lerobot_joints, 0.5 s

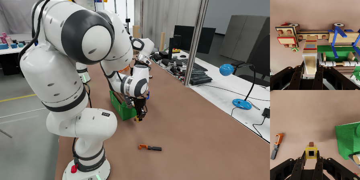R joints 63 -16 -36 -163 -18 148 -135, 310 -347 103, 0 0 -100, 3 100 0, 32. L joints -34 37 -11 -81 -16 98 -46, 399 41 174, -49 -6 -87, 12 -99 1, 32. Camera 53 -936 716, 30 79 -53, 93 -36 0
{"right_j1.pos": 62.5, "right_j2.pos": -16.2, "right_j3.pos": -36.4, "right_j4.pos": -162.5, "right_j5.pos": -17.6, "right_j6.pos": 148.3, "right_j7.pos": -135.4, "right_grip.pos": 36, "left_j1.pos": -34.2, "left_j2.pos": 37.4, "left_j3.pos": -11.2, "left_j4.pos": -80.9, "left_j5.pos": -15.7, "left_j6.pos": 97.5, "left_j7.pos": -45.8, "left_grip.pos": 36}

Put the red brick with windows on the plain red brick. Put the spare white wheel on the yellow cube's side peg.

{"right_j1.pos": 62.5, "right_j2.pos": -16.2, "right_j3.pos": -36.4, "right_j4.pos": -162.5, "right_j5.pos": -17.6, "right_j6.pos": 148.3, "right_j7.pos": -135.4, "right_grip.pos": 0, "left_j1.pos": -32.4, "left_j2.pos": 34.7, "left_j3.pos": -9.5, "left_j4.pos": -87.0, "left_j5.pos": -15.7, "left_j6.pos": 100.1, "left_j7.pos": -42.1, "left_grip.pos": 0}
